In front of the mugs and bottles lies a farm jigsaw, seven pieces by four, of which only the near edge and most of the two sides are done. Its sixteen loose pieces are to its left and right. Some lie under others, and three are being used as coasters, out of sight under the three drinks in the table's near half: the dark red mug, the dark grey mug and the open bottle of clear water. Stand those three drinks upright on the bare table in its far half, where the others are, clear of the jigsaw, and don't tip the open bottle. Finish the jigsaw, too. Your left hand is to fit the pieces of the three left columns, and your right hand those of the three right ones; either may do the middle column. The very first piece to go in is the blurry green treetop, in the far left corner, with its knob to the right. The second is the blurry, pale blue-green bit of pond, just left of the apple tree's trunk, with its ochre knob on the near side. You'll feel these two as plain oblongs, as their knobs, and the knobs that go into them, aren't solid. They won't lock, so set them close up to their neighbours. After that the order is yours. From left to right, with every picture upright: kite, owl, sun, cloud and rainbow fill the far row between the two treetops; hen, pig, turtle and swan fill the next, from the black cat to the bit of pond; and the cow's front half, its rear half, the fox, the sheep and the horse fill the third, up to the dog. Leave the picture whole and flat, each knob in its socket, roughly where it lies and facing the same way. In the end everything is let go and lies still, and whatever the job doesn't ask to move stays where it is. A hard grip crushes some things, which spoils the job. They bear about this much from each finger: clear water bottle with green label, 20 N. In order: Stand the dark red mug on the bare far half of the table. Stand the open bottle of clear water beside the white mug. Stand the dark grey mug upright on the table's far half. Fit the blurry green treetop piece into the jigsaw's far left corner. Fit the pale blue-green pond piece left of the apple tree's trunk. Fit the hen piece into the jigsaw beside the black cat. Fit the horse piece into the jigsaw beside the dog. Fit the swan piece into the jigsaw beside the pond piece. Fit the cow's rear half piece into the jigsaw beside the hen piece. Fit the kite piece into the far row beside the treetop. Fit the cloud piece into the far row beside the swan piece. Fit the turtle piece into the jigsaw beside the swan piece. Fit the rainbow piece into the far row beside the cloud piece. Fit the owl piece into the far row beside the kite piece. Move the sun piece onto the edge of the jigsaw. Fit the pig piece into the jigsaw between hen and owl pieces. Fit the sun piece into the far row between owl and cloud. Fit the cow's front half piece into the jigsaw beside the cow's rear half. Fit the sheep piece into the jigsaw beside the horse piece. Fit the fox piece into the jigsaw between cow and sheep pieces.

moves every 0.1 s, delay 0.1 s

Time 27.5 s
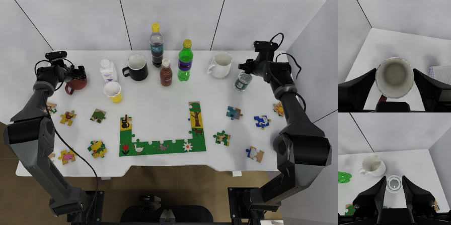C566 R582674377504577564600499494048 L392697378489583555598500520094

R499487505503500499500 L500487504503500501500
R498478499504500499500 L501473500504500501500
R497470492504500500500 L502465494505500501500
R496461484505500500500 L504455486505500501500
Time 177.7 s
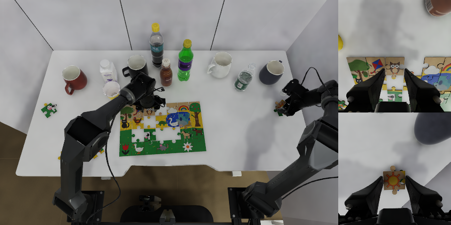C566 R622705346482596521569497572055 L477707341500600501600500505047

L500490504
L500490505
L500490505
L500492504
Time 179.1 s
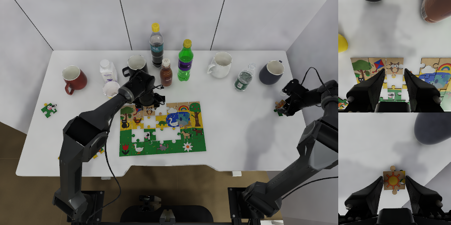C566 R622705346482596521569497572055 L477705343501600503600499506047

L500508501500500500480
L500508501500500500490
L499511501500500500482
L499514501500500500482
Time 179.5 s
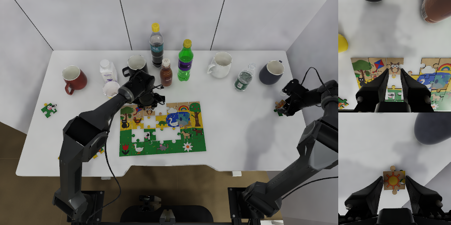C566 R622705346482596521569497572055 L477705343501600502600499506019

L499515501500500500491
L500516502
L500517501
L500516501
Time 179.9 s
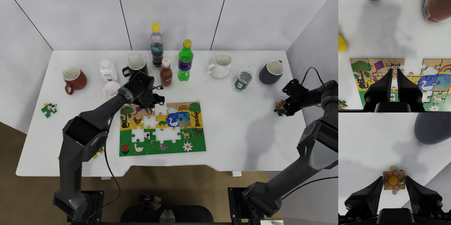C566 R622705346482596521569497572055 L477707343501600503600499506010

L500514500
L500512500
L500511500
L500511500
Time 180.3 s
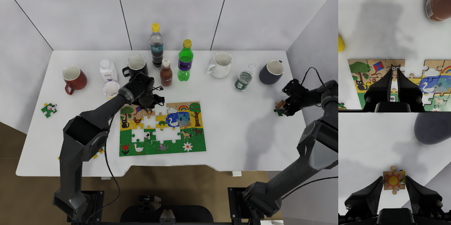C566 R622705346482596521569497572055 L477708343501600503600499506010

L500510500
L500509500
L500505500
L500502500
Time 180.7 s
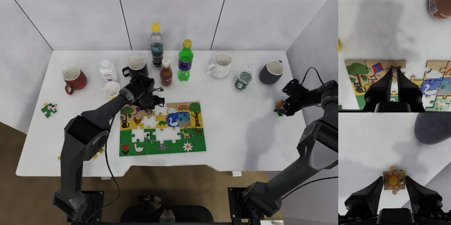C566 R622705346482596521569497572055 L477710343501600502600499506010

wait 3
L501500500
L501501500
L501501499
L501500499
L501500498
L502500498
L502500498
L502500498
L502500498
L502500498
L502500498
L501500498
L501500498
L501500498
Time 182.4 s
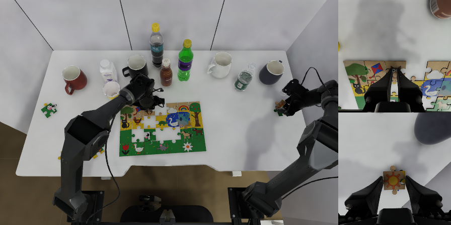C566 R622705346482596521569497572055 L477710343501600503600499506010

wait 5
L500494500
L500488500
L500483500500499500538
L500479501500499500538
L500480504501499499523
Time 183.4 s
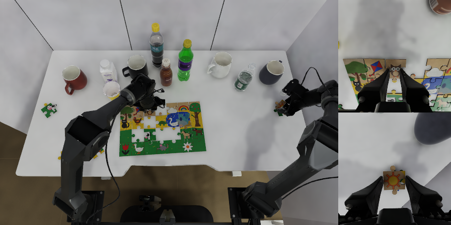C566 R622705346482596521569497572055 L477710341500600501600500505034

L500484505
L500488505
L500490505
L500490505
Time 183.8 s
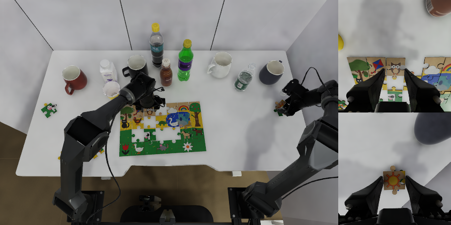C566 R622705346482596521569497572055 L477708341500600501600500505047

L500490505
L500491504
L499494503
L499498502
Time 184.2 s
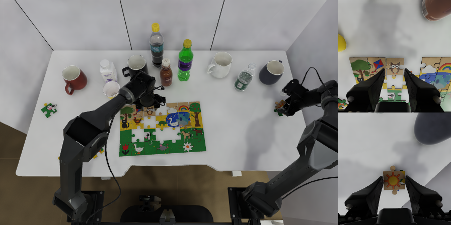C566 R622705346482596521569497572055 L477705342500600503600499505047

L499500502
hold
hold
hold
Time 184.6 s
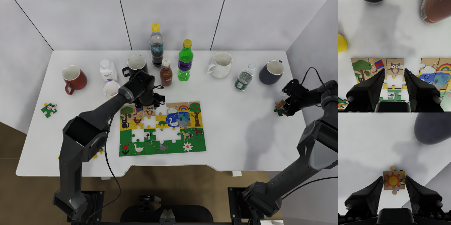C566 R622705346482596521569497572055 L477705343501600503600499506047

hold
hold
L500506499500500501480
L500509499500500501480
L500509499500500500490
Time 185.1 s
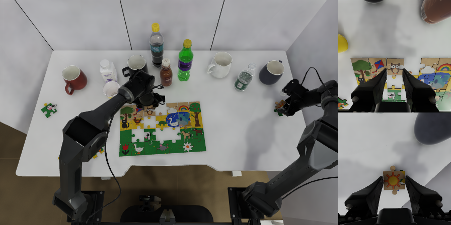C566 R622705346482596521569497572055 L477705343501600503600499506029

L500512499499500501482
L501514500500500501482
L501514500500500500491
L501515500
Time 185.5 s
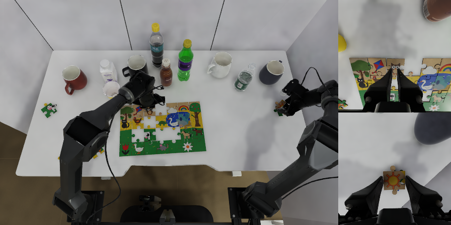C566 R622705346482596521569497572055 L477707342501600503600499506011

L500516500
L500514499
L500511499
L500508499
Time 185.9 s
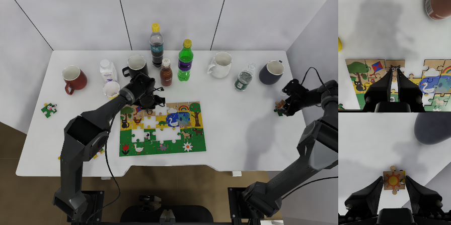C566 R622705346482596521569497572055 L477709342501600503600499506011

L500507500
L500507500
L500507500
L500506499
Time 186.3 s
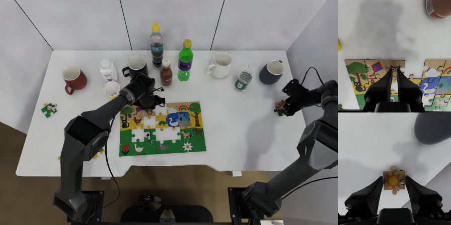C566 R622705346482596521569497572055 L477709342501600503600499506011

L500504499
L500502500
hold
hold
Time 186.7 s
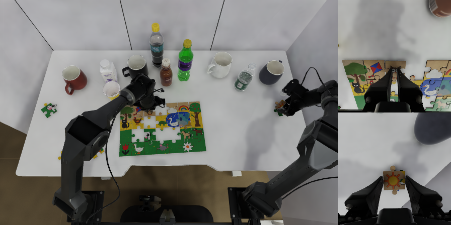C566 R622705346482596521569497572055 L477710342501600502600499506011

L500501501
L499501501
L498501502
L498501502
L497501503500499500500
L497501503
L498501503
L498501503
L498501503
L498501503
L498501502
L498501502
L499501501
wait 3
L499495501
L499489500
L500484500500500501537
L501479498500500501537
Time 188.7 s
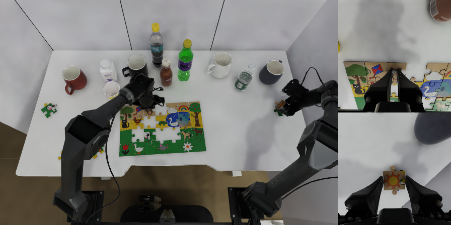C566 R622705346482596521569497572055 L476710344501600503600499507017

L501482497500501501523
L501487496500501500505
L502489496
L502490497
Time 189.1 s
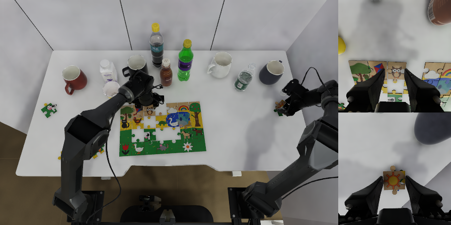C566 R622705346482596521569497572055 L476708344500600502600499508048

L502490497
L502490497
L502490497
L502492498
L502496498
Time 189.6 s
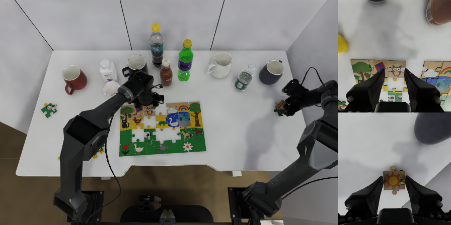C566 R622705346482596521569497572055 L476706344501600503600499508048

L502498499
hold
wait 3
R486500496500498500500 L491500495500494500500
R472500493500495500500 L482501489500489500500
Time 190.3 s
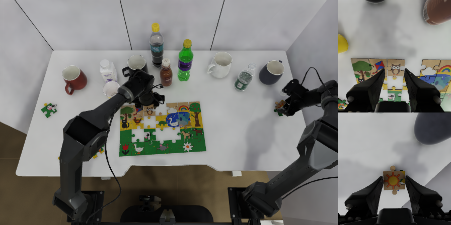C566 R622705346482596521569498572055 L476705343501600502600499508048

R461500491500493500500 L474502485499484500508
R457498493501492499500 L471503486500482500508
R457497493502492499500 L470503487500481500508
R457497493502492499500 L471503487501481500500
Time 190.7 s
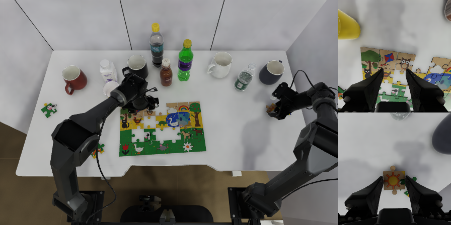C566 R610706342479596517564500577055 L470704337500600501598500522056

R457497493503492500500 L471503487501482500506
R457497494503493500500 L471503487501482500500
R456497494502493500500 L470503487501482500506
R456498495502493500500 L470503487501482500500
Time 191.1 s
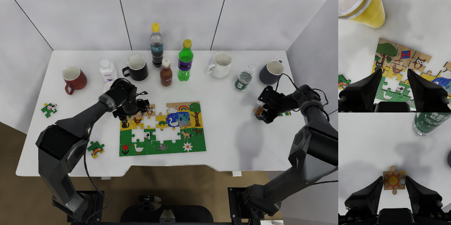C566 R594706338478596515555500583055 L460704331499600501590500543065

R456498496502493500500 L470503486501482500506
R456498497502494500500 L470503486501482500500
R455498499502494501500 L470504486500481500505
R455498501502494501500 L470504486500481500500
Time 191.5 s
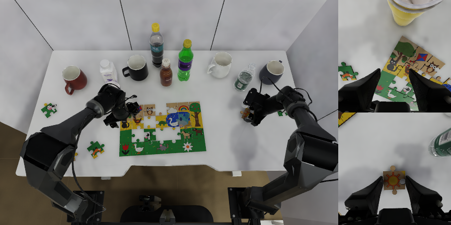C566 R580705336476596513547499588055 L451704325499600501581500559072

R455497503501494501500 L470504485500482500500
R456496504501494500500 L471503485500482500500
R456496505501494500500 L471503484500482500500
R457495507502494500500 L471504484500481500500
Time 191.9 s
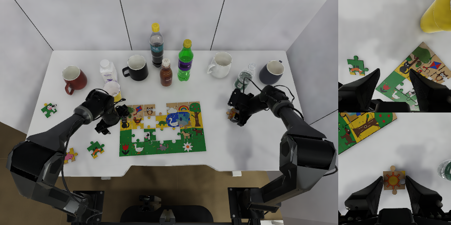C566 R564705336474596510539501592055 L443703320498600501568501573073

R458495508503494500500 L471504484500481500500
R458496509502494500500 L471504484500482500500
R458498509501493500500 L471504484500482499500
R458498508501493500500 L472504483501482499500
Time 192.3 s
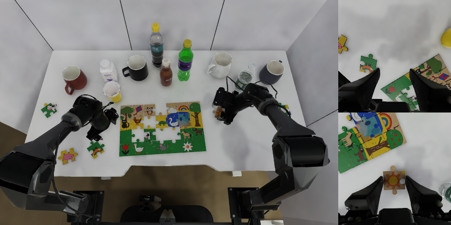C566 R550704338473596509532500595055 L434703315498600501553501585073

R457499507501493500500 L472504483500481499500
R457499506500493499500 L473504483500481499500
R457499506500493499500 L473504483500481499500
R457499505500493500500 L473504483500481499500
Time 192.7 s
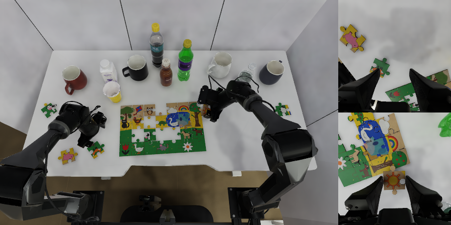C566 R535703341472596508524498597055 L424703309498600501535500594073

R457499504499492500500 L473504482500481499500
R457498504499492500500 L473504482500481499500
R457498504499492500500 L474504482500482499500
R458498503499493499500 L474504482500482499500
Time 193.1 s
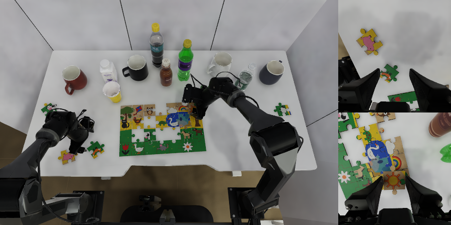C566 R521703342471595506515499599055 L416703304498600501517500599073

R458499503499493499500 L474504482500482499500
R458499503499493499500 L474505482500481499500
R458502503499492500500 L474506483500481499500
R459505502499493500500 L476507484500482499500
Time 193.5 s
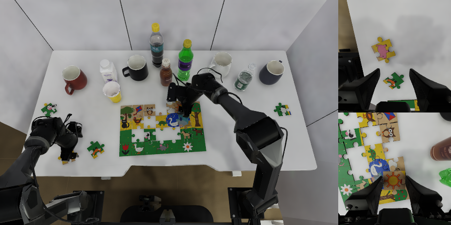C566 R506703344471596503506499600055 L407703298498600500497500600073

R472505501499495499500 L484507488500487499500
R477506500499496499500 L488507490500489499500
R480506501500496499500 L489507491500489499500
R480506501500496500500 L489507492500489499500
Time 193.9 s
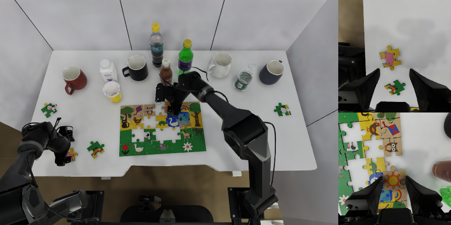C566 R498704344471596501501500600055 L402704295498600500486500599073

R481505500500496500500 L491507493500490499500
R488503500 L495506495500493499500
R491503499 L496506495500494499500
R493504499500498499500 L497507495500493499500
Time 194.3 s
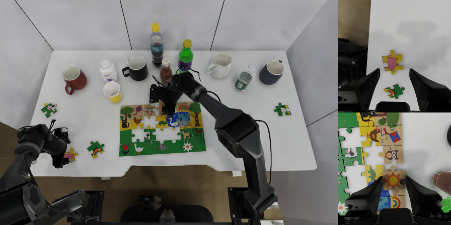C566 R492706345470596500497500600055 L399705294498600500478499598073

R492505499500497499500 L496507495500493499500
R492505499500497499500 L496508495500493499500
R492505499500497500500 L496508495500493499500
R492505499 L497508495499492498500
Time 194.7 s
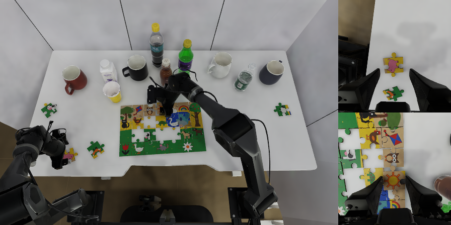C566 R490708345471596499496500600055 L398706293498600501473499596073

R494503499500497500500 L498507495499493498500
R495501499 L499507496499495498500
R497500499 L500507497499497499500
R498499499 L501507497
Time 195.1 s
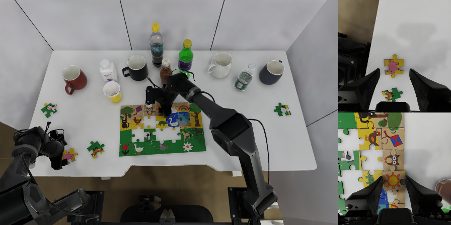C566 R488709345471596498494500600055 L397706292498600501469498595073

R498499498 L501507497499498499500
R498499498 L501506496498498499500
L501505497
L501503498
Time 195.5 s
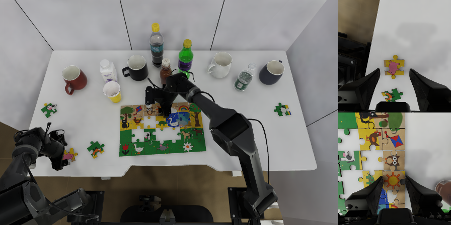C566 R488709344471596498493500600055 L397707292498600500468499595073

L501502499
hold
hold
hold
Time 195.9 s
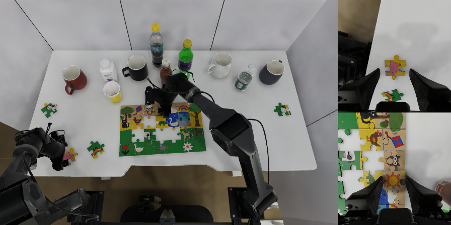C566 R488709344471596498493500600055 L397708292499600500467500594073

hold
L500503500
L500506500
L501508501
L501509501
L501509501
L502507501
